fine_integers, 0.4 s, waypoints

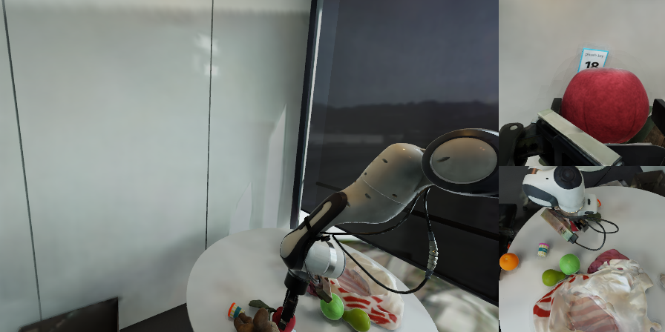R 507 199 43, -3 29 -96, -77 60 21, 89. Camera 2 529 639, 94 -32 -14, -32 -95 7
50705,19857,4298,-12935,27234,4276,8857

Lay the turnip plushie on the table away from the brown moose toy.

50503,19661,4307,-13065,27155,4278,8879
